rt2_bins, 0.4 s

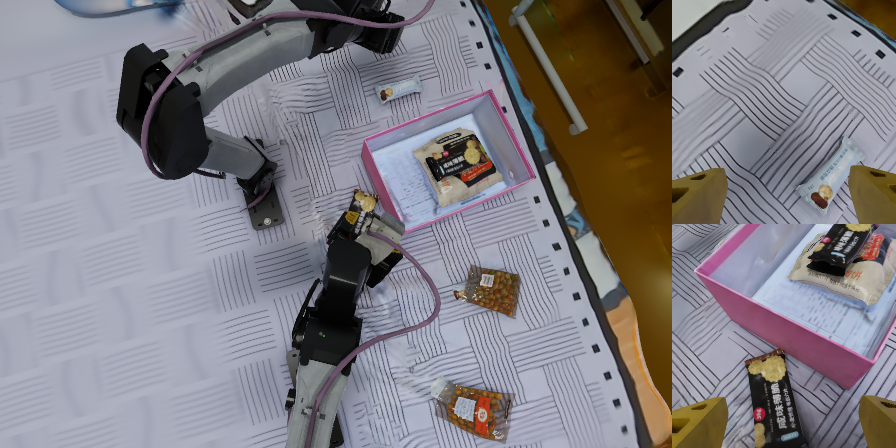R 194 48 142, 56 58 -60, 65 -75 -11, 68. L 309 413 181, 53 42 -73, 70 -71 10, 62. Camera 105 -24 804, 4 15 -99, 96 -28 0

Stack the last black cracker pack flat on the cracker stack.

0 111 121 80 113 124 152 70 128 128 128 128 128 128 86
